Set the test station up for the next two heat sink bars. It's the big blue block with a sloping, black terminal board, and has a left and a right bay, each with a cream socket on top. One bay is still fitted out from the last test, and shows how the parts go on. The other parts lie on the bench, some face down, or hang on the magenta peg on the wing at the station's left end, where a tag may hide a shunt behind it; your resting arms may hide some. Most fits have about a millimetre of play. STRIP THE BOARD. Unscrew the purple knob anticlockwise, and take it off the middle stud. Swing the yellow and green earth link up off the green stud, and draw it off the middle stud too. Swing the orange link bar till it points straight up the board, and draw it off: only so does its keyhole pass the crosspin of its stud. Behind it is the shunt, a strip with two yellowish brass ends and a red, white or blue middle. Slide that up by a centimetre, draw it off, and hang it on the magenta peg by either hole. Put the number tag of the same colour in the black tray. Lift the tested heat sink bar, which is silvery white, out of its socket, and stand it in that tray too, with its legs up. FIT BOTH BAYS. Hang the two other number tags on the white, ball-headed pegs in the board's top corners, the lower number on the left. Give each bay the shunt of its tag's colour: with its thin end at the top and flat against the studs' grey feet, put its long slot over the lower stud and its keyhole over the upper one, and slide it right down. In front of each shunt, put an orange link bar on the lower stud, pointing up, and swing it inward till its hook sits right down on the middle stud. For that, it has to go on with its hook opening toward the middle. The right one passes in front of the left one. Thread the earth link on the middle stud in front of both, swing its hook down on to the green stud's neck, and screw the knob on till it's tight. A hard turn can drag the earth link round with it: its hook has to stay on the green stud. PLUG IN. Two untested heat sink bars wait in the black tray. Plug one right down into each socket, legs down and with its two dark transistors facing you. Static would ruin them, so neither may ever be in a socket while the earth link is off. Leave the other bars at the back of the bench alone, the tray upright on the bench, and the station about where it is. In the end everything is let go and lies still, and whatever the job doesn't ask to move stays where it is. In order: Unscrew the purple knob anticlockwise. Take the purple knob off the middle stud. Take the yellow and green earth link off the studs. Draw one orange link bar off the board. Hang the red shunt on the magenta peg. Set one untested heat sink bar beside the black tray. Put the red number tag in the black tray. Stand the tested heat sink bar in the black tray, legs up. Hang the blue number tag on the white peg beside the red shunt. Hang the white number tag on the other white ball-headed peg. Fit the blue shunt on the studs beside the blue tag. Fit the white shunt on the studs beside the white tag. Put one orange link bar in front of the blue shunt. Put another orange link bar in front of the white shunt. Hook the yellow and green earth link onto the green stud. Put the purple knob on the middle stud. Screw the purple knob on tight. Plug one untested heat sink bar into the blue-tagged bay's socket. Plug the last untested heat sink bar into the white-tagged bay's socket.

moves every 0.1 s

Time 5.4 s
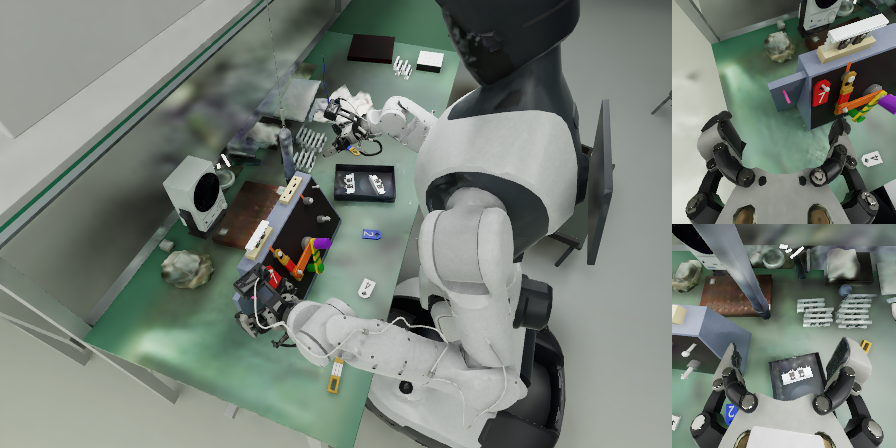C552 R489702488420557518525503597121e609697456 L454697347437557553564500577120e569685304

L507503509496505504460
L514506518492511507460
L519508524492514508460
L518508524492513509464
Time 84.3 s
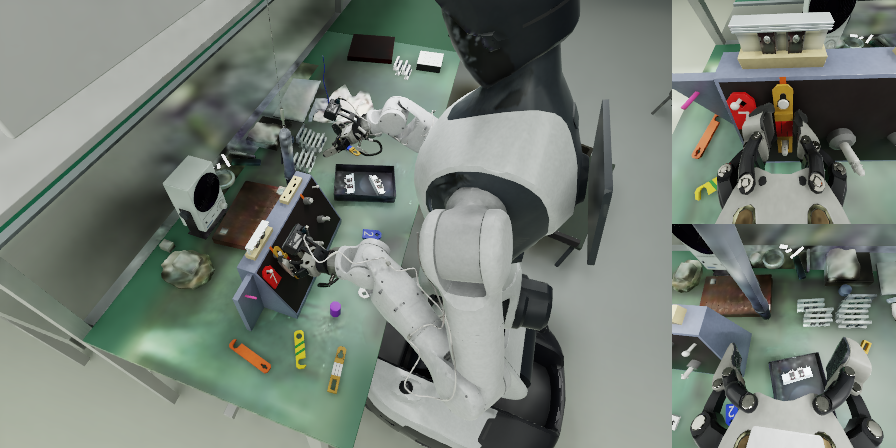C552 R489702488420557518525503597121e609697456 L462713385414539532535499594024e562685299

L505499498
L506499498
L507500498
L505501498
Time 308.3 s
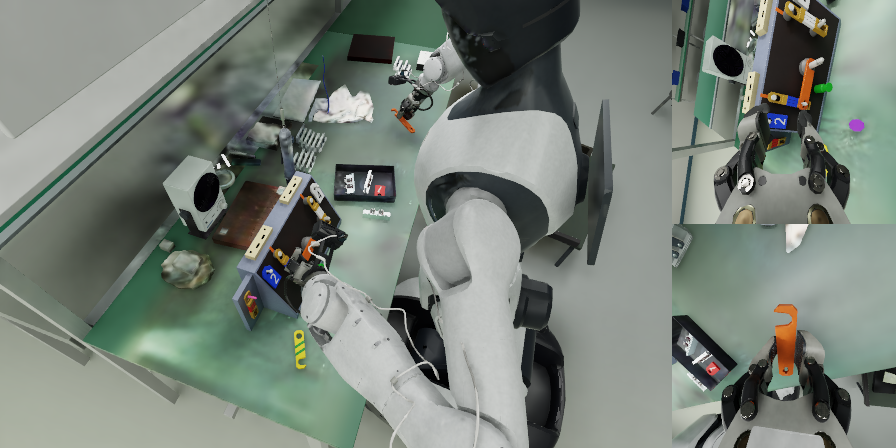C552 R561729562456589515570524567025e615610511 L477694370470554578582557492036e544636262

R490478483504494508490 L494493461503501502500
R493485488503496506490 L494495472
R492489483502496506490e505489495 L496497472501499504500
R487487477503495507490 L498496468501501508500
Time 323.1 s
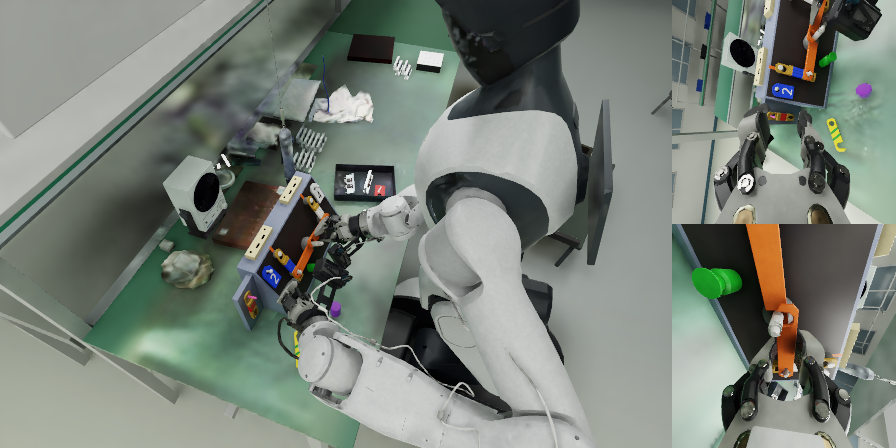C552 R483722412415550514454415526025e594697457 L475691350466548581574567491036e564637264

R502503498506497498490
R502503498505497498490
R502503498505497498490
R501503499504498499490
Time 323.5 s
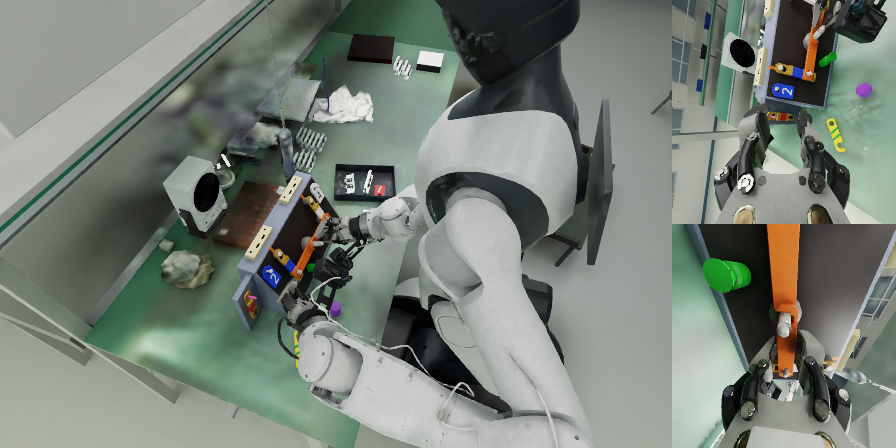C552 R484723411415551515451415518025e593697457 L475691350466548581574567491036e564637264

R501502499503498499490
hold
hold
hold
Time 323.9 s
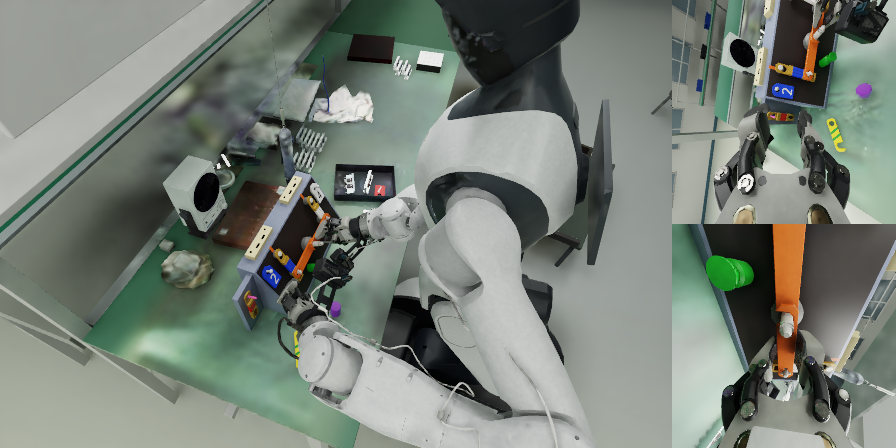C552 R484724411416552515451414516025e592697457 L475691350466548581574567491036e564637264

hold
R500500499500500500514
R500500499500500500513
R500500499500500500510
hold
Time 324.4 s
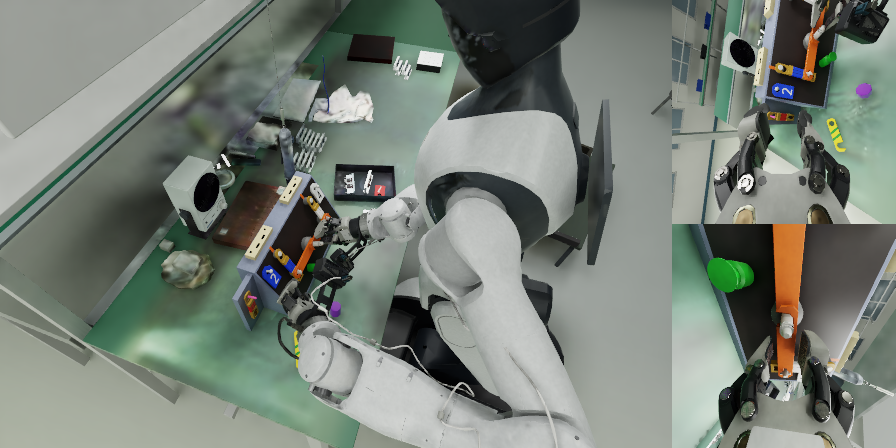C552 R484724411416551515451414516036e592697457 L475691350466548581574567491036e564637264

hold
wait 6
R504499499500500498500 L502514497499499498507
R507497498499500496500 L504529494498498497507
R507495496497500496500 L505537492497497496505
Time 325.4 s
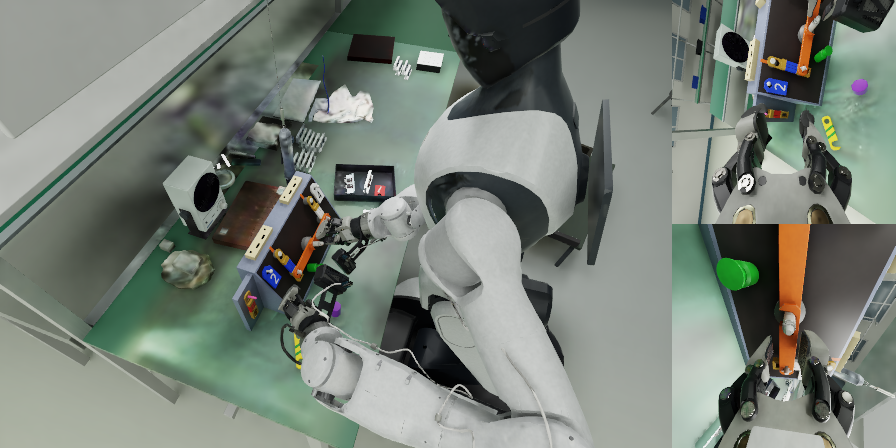C552 R486723410418555514447417516036e592697457 L476698348465551579576565492042e563637263

R504496498498500498500 L503523496498498497500
R504497499497500495500 L502523496497497494500
R506497499496500491500 L500530495495495492500
R505494499496501492500e507503482 L501533494495495491500
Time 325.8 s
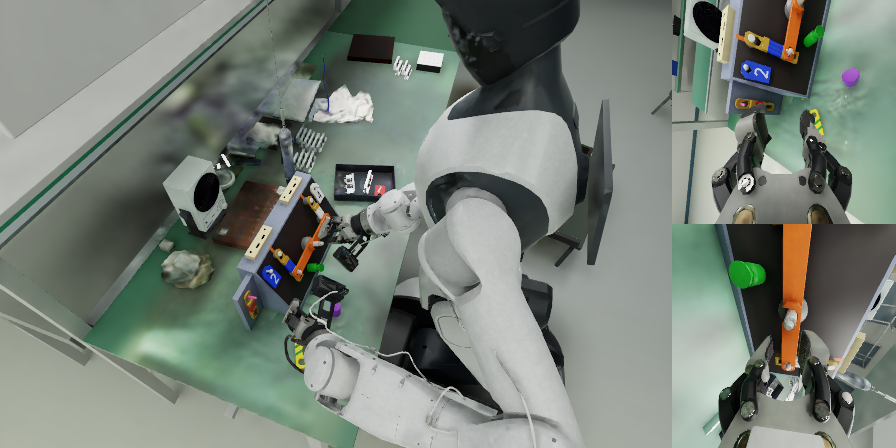C552 R488722409423563512440422519036e593697454 L476710346466558574582557493043e560639263

R506495498495501490500e508504476 L501532495494494489500
R509496497493501487500 L500534494491493487500
R504495499495501493500 L499531496491493486500
R500497500 L498528496491493486500
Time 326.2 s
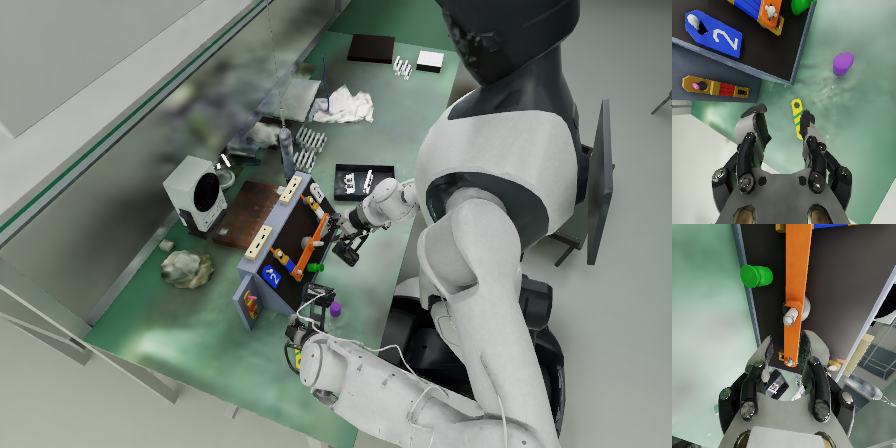C552 R490721408431572508431432524036e595698447 L477724343471573562592539498043e553641263

L497525496490493487500
Re506501492 L496523497490493488500
Re507501491 L496520498489494488500
L496519498489495488500
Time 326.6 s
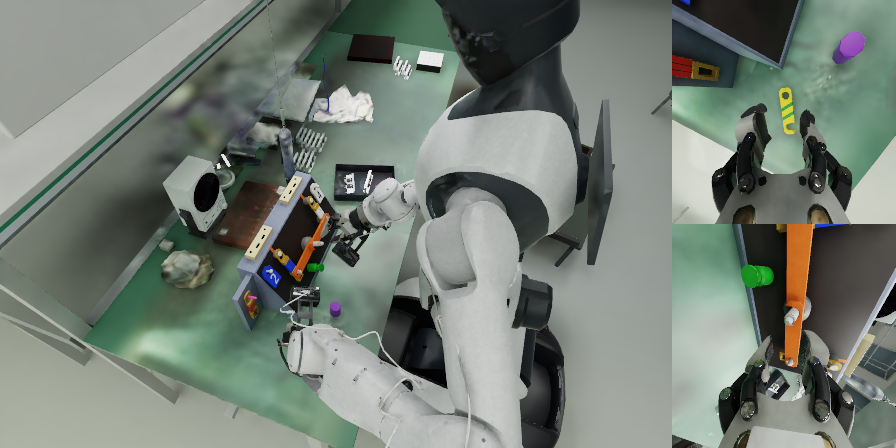C552 R490721408431572508431432525036e596698445 L476734341481586547598520504043e543644264

L496510500494497493500e483508505
L496508499494497494500e486509505
L498510499493496493500
L496510499493497494500
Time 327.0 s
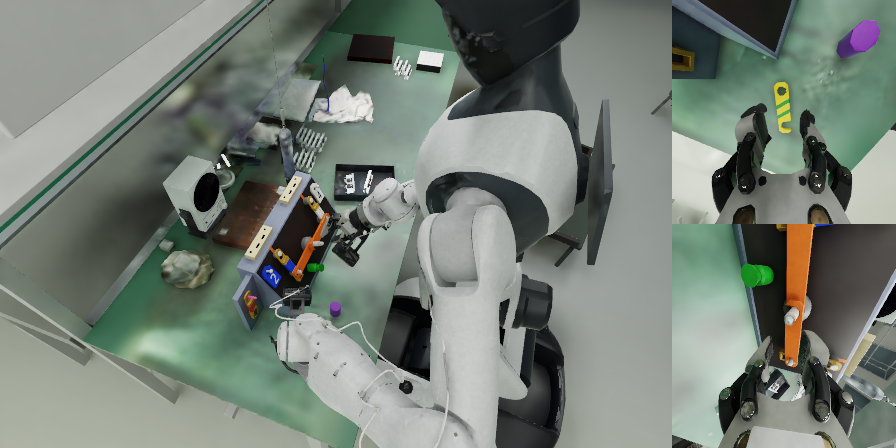C552 R490721409431572508431432525036e596699445 L476738340488592537599510507043e535648266

L496506500496498496500
Re504500493 L496504500496499497500
Re504500493 L498505499495499496500
L498505500496498496500
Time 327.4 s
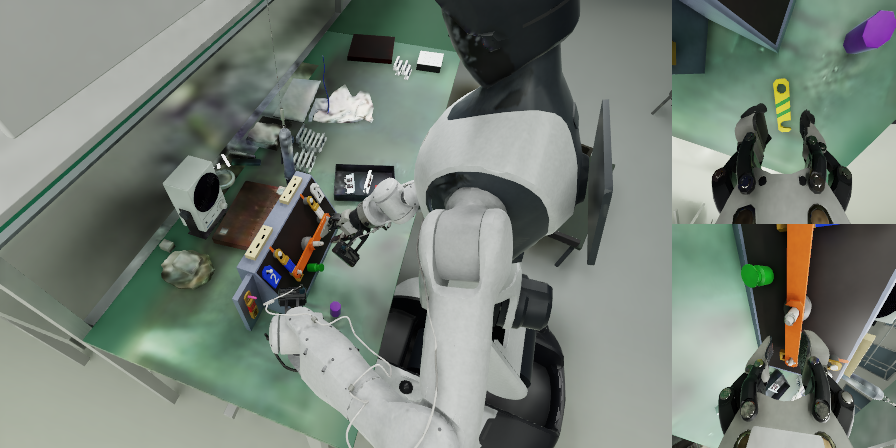C552 R490721408431572508431432525036e597699443 L475741339493595530599504509043e531651269

L497505500496498497500
L498505500496498496500
L498504500496498496500
L498502501
